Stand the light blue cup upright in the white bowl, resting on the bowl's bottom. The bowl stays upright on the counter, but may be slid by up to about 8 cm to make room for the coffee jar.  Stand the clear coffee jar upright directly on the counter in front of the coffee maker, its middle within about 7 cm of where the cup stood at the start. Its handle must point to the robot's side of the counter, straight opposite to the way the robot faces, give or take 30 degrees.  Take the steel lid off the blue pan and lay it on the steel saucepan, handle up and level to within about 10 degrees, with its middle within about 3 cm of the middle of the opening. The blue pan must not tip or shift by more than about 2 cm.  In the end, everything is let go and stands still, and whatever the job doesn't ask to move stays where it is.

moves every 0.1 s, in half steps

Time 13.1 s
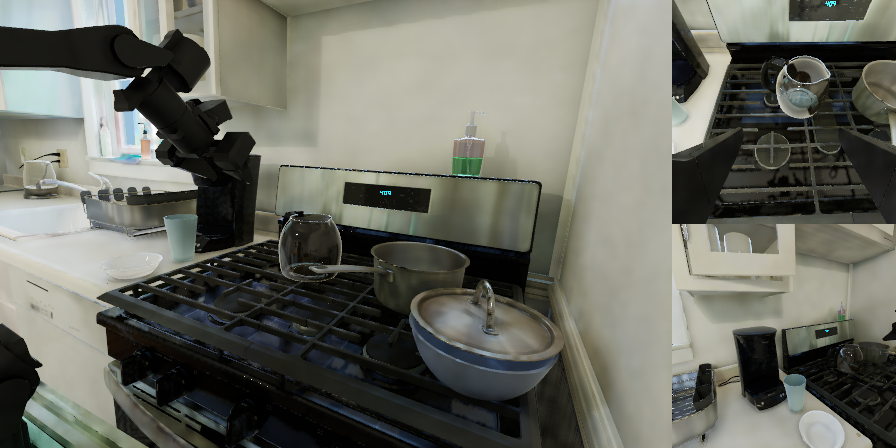C512 R455516403537565566587501451087

R494504510500496500500
R476514541497488501500
R450530582495476501500
R414550614494464503500
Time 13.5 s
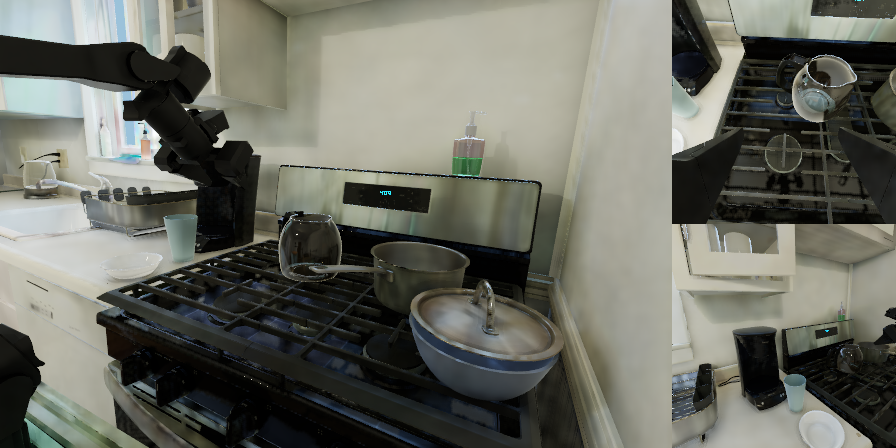C512 R450520411531567568591500458086

R380566633491456504500
R343582637489450503500
R310594625487446502500
R287602605488446500500
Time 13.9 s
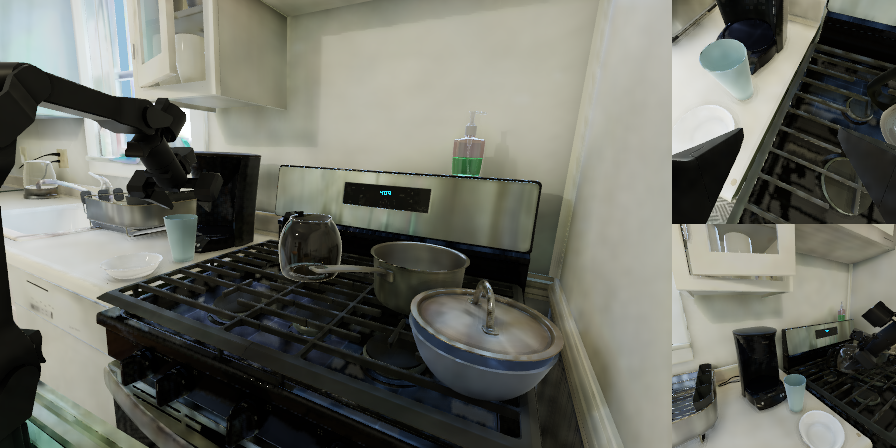C512 R414540440503574568600500496086

R279604576488448500500
R287600546491452499500
R309590520491458499500
R354570504494468499500
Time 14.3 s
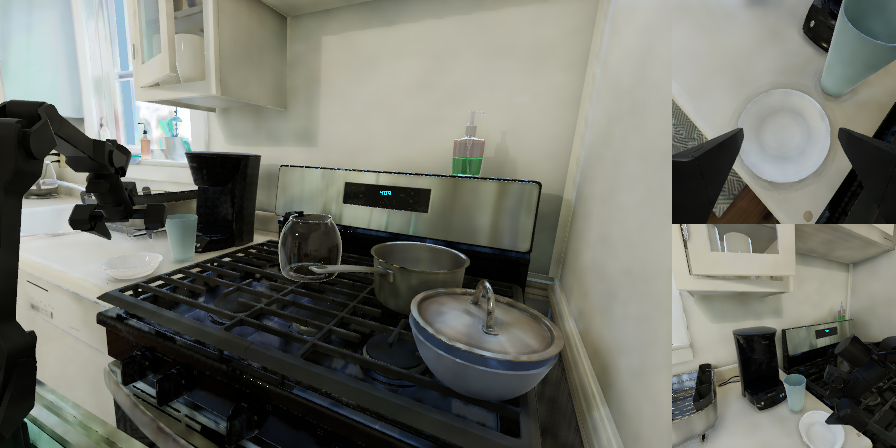C512 R377558447484578560597500525086

R413542498498482499500
R466514499500492500500
R495498501
R501496503
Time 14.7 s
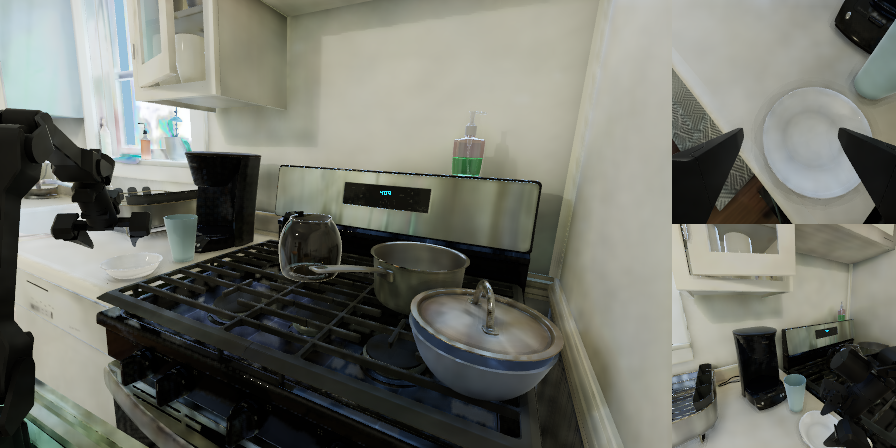C512 R366564447480579558595500532086

hold
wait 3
R493508500
R486518501
R484526500
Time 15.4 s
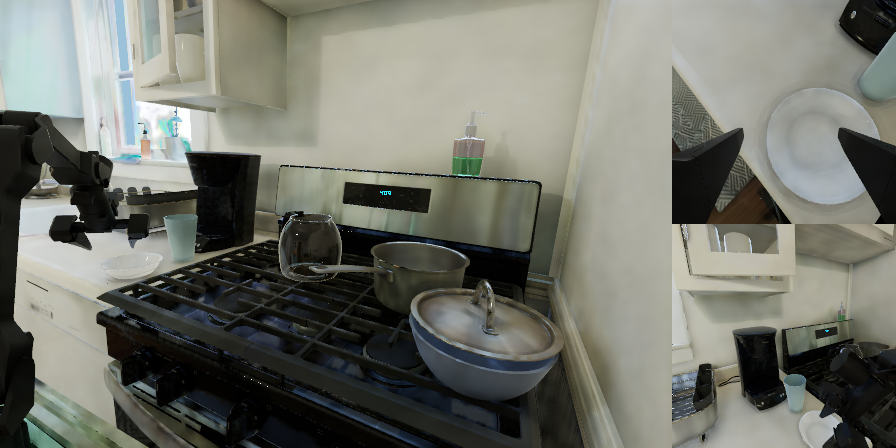C512 R364566447479579558594501533086

R484528500
R486526501
R483524502500498500500
R481526500
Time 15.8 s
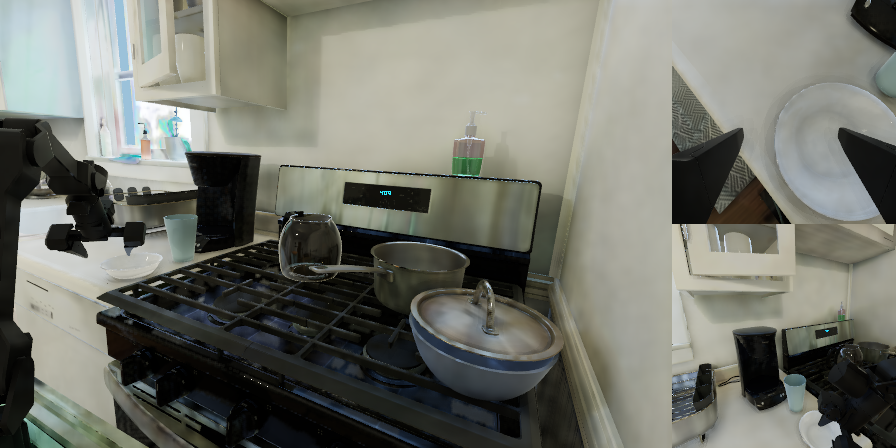C512 R362570447479579558594501533086

R484528500
R484526500
R486524501
R481522500500498500500
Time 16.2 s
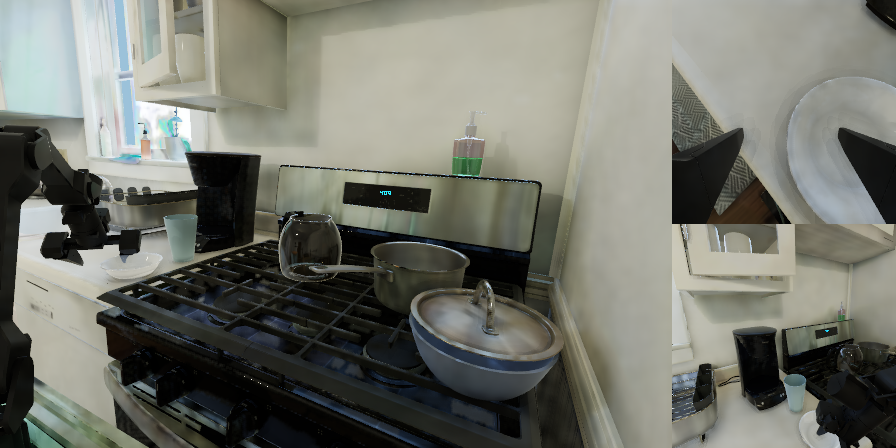C512 R358576447479579557594500534086

R477518500
R474510501500496500500
R471504502
R469500501500496500500
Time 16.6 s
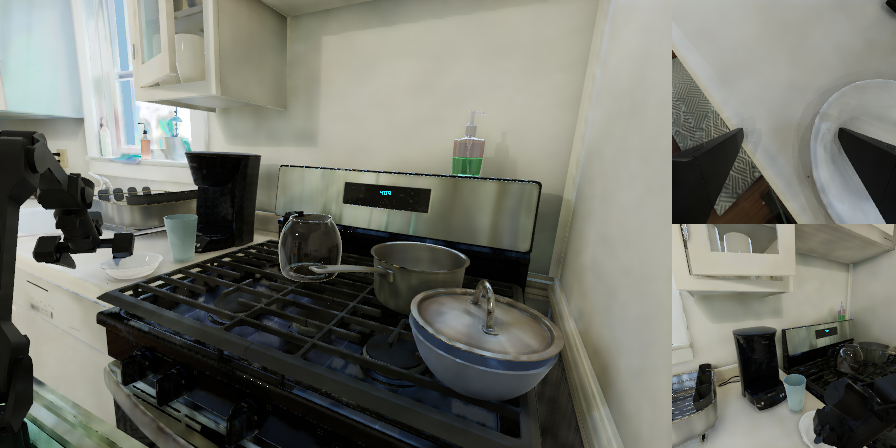C512 R353578448477579557593500536086

R469500501500496500500
R470502499500496500500
R471502502500496500500
R469502501
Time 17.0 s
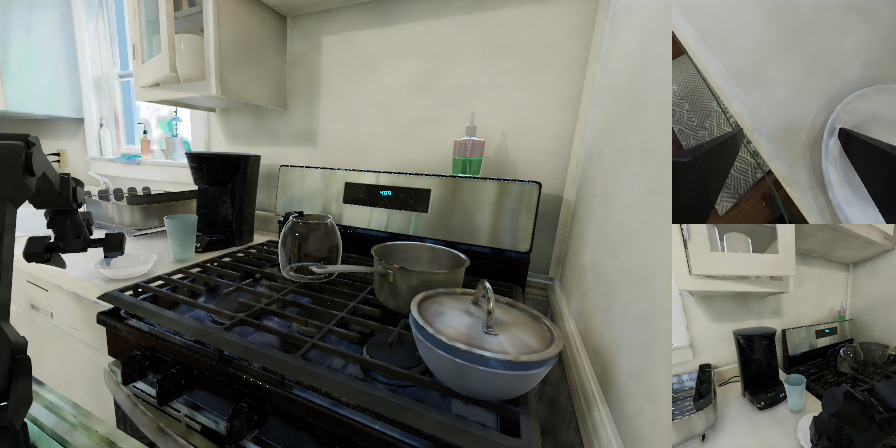C512 R347578448476579557592500539086

R469500501500496500500
R470502499500494500500
R472502500
R469502501500496500500
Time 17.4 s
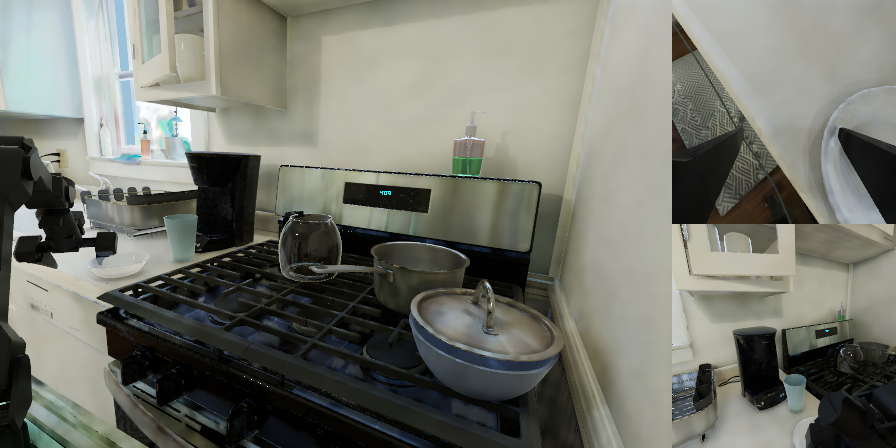C512 R341578448474579556591500541086

R468502500
R470502499498496499500
R470502499498496499500
R476498497500496500500
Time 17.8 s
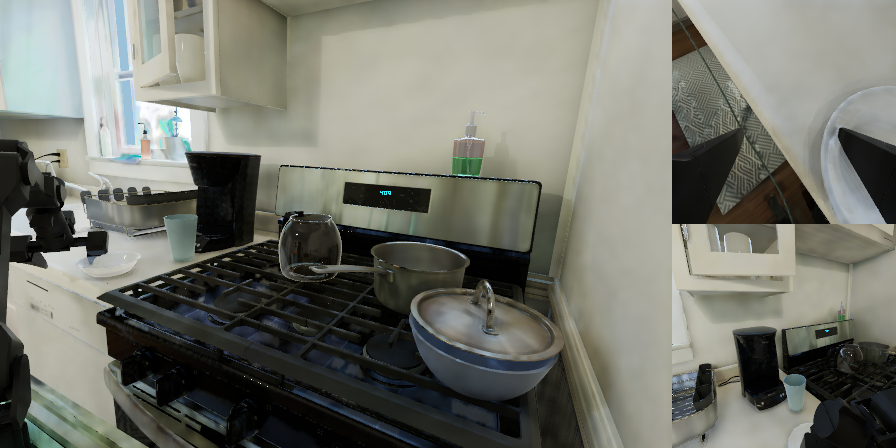C512 R335578448473579555590500544086

R479494497502496501500
R492486493503498502500
R506478490505500503500
R514476488508500502500
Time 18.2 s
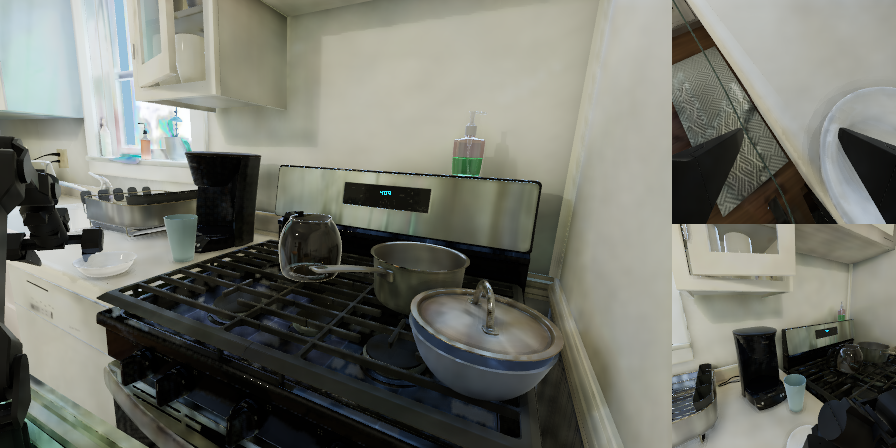C512 R334575446471577557589500545086

R513474489508500502500
R513476489505500503500
R513476489505500503500
R515476490505500503500
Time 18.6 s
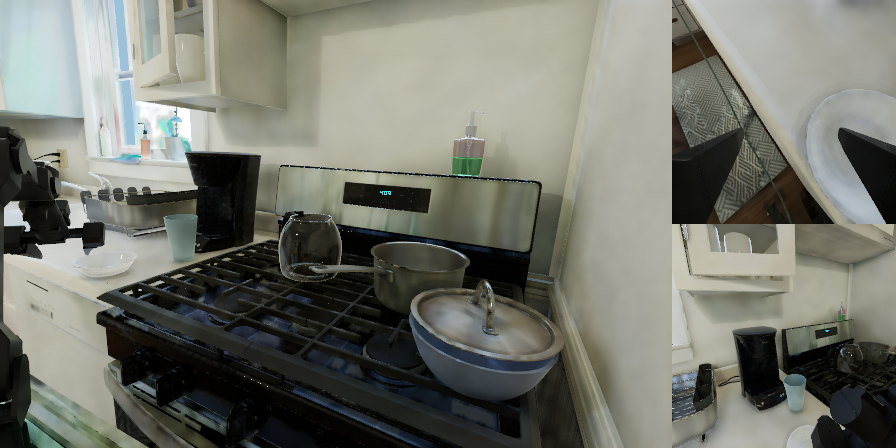C512 R337570445470574560589500545086

R513476489507500504500
R509486493
R502496497
hold
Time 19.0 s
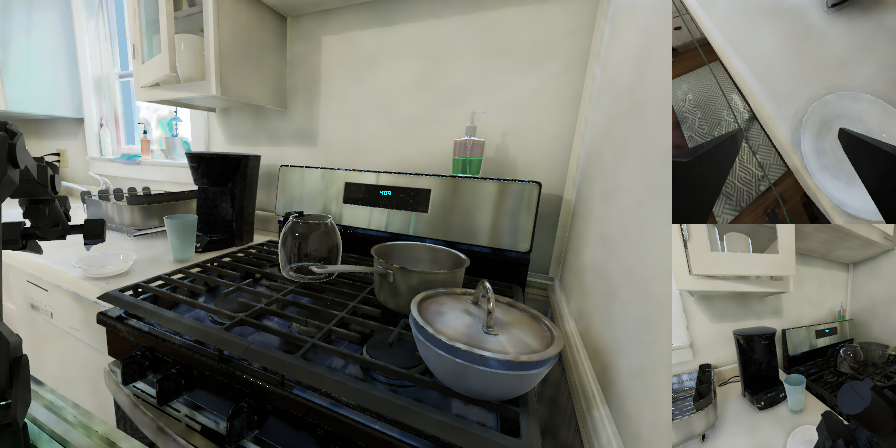C512 R338567444469572562589501545086

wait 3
R508500507
R528498523505506503500
R557496545512512507500
R586496562518518508500
R608492568523522509500
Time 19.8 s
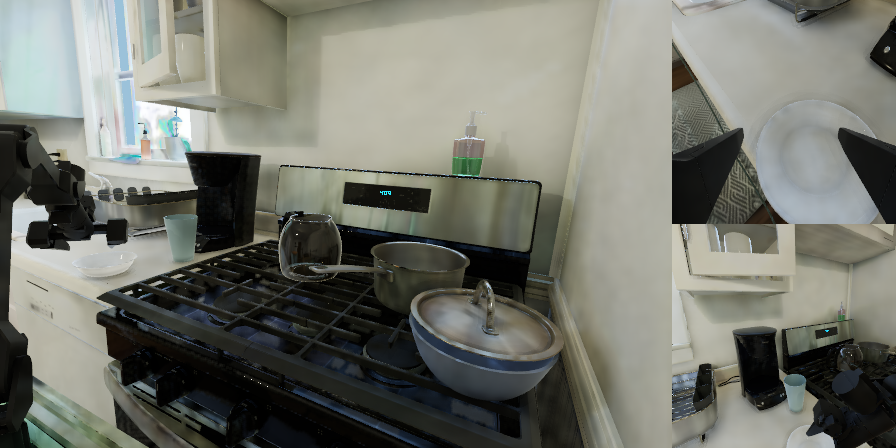C512 R351566453472564571593501536086

R624488569527524509500
R634486560529526510500
R637484548528526507500
R633484534525524505500
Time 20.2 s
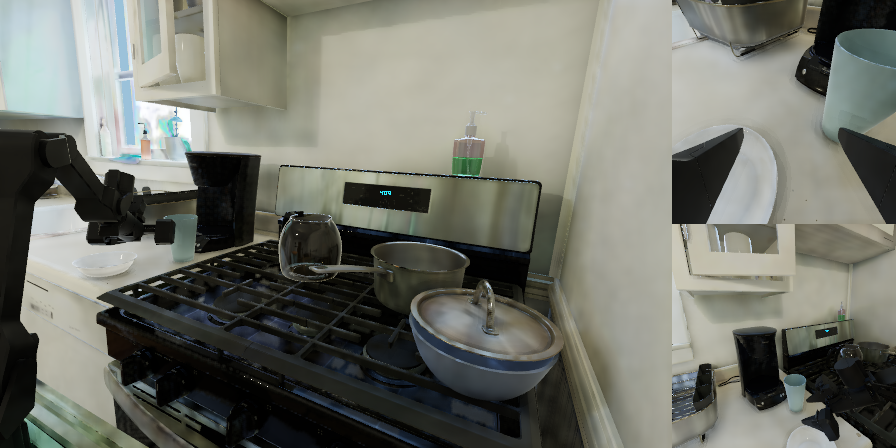C512 R378564465483548586598501519087

R617482522523520504500
R590486513518514501500
R554492506512508500500
R521496501
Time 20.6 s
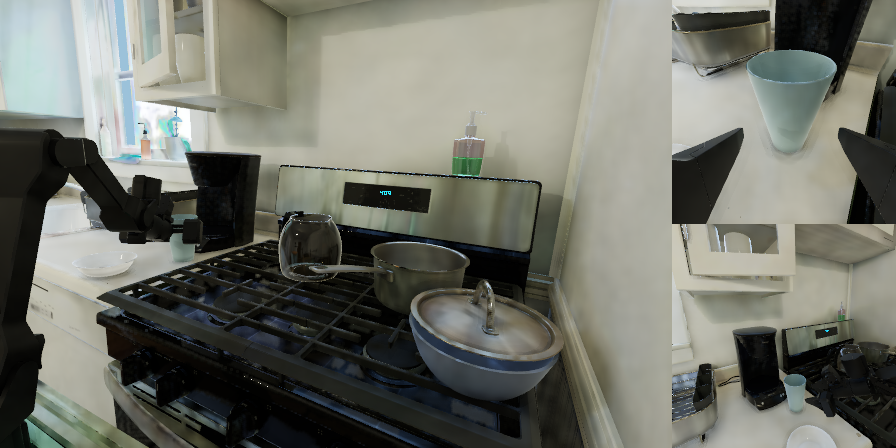C512 R394561467490538592599501510086

hold
hold
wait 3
R498504511
R496510535
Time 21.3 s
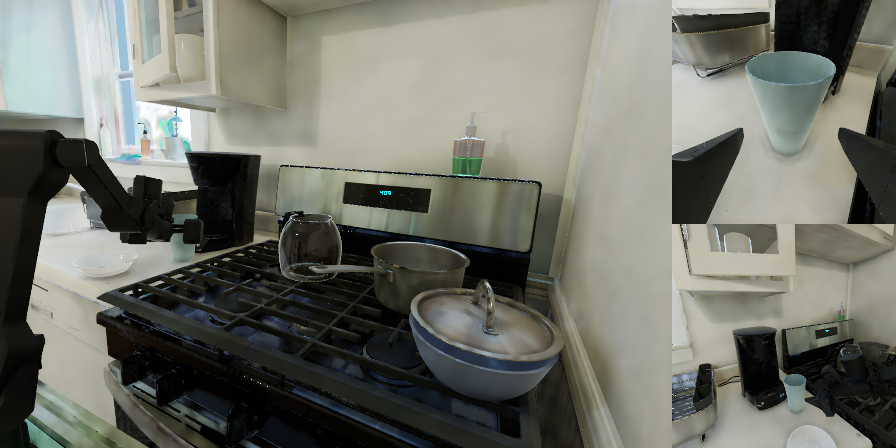C512 R394561469490538592599501510086

R494518561
R493526575
R492526569
R494520545
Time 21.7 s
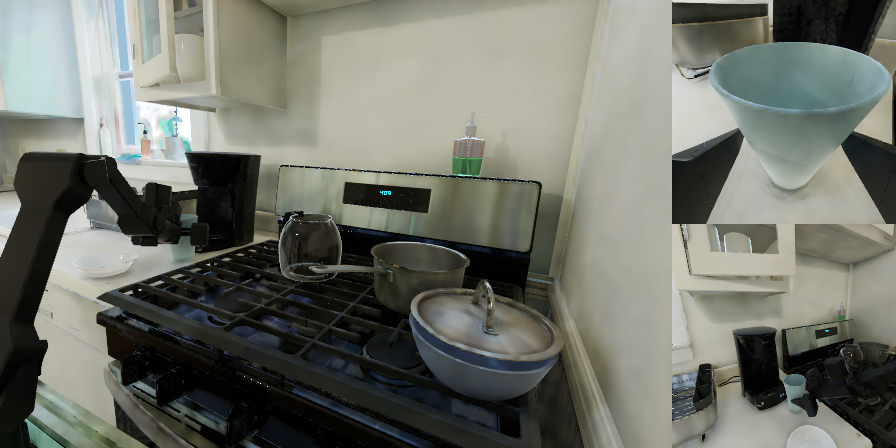C512 R393566481490538592599501510086

R498508520
R498500503
hold
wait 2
R500500500500500500495
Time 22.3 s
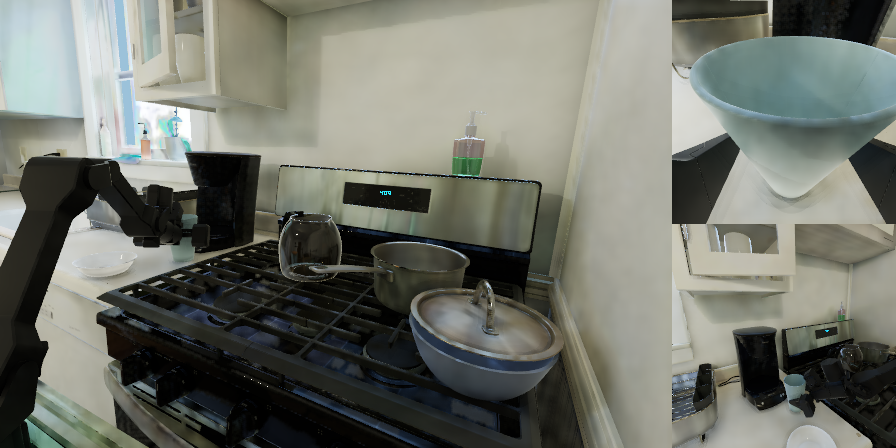C512 R393567483490538592599501510086

R502502501500502500495
R500500500500500500490
R498500499499500502490
R500498500500500500490
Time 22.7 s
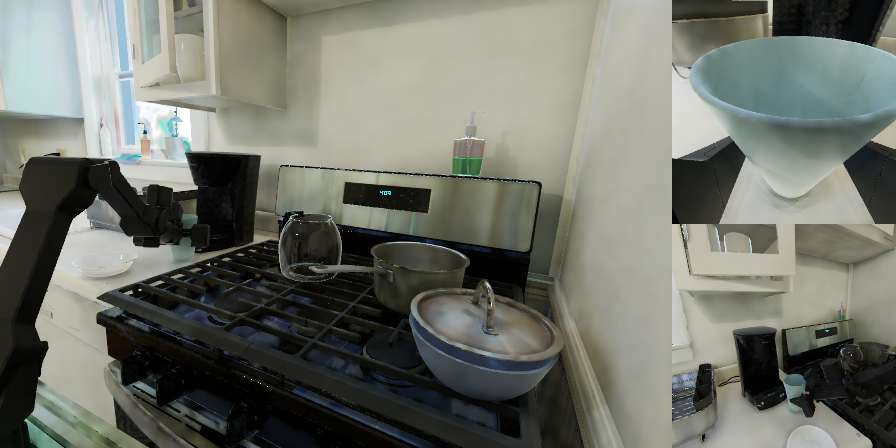C512 R392567483490538592599501510072

R500500500500500500490
R500500500500500500495
R500500500500500500490
R500500500500500500495
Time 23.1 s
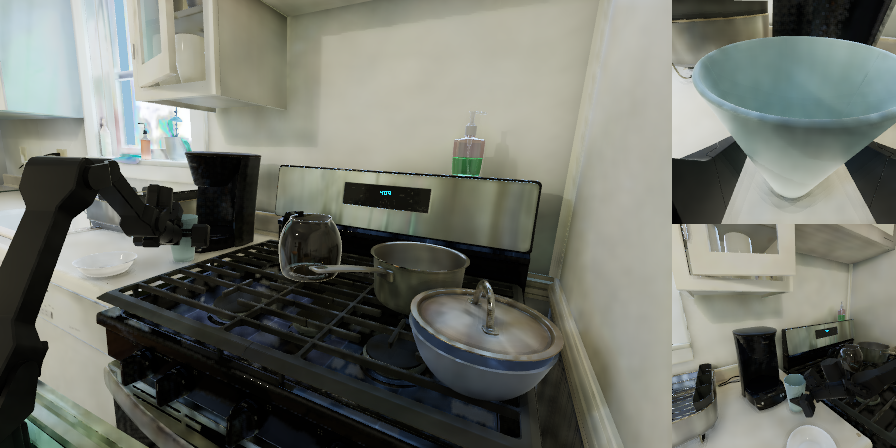C512 R392567483490538592599501510070

R500500500500500500495
R500488500500500500495
R500476500500500500505
R499466502
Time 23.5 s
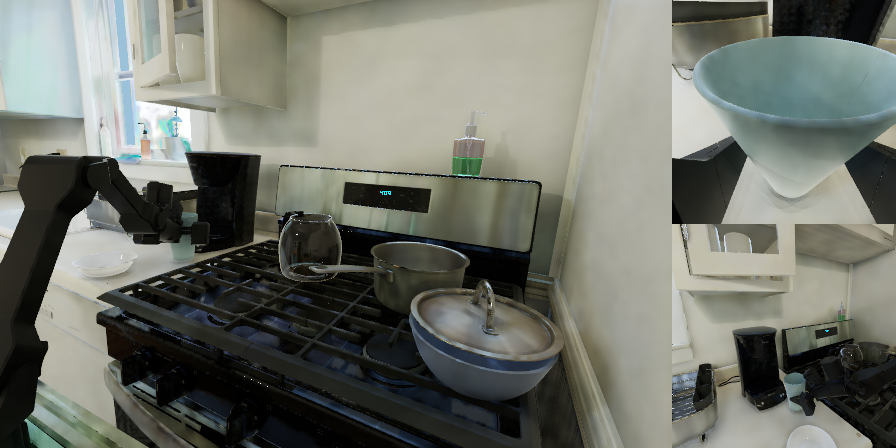C512 R392565483490539592599501510070

R501466503
R500466500
R500466500
R500478500
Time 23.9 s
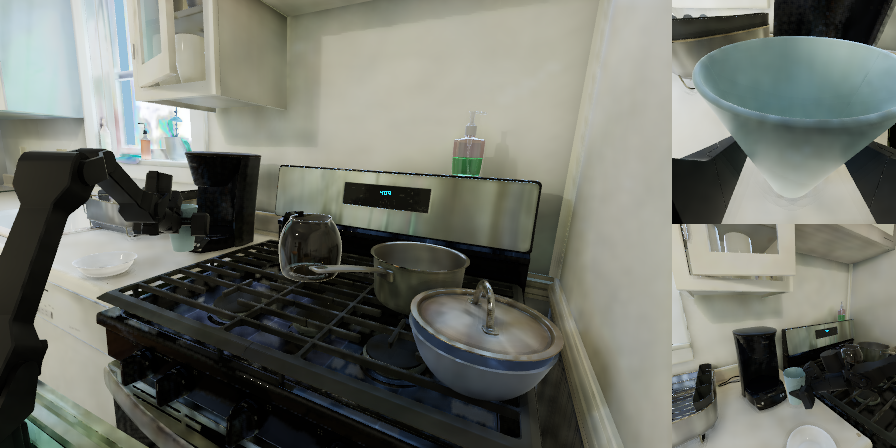C512 R392560483490538592599501510070

R500488500
hold
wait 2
R475496487500496500500
R413488451500484500500
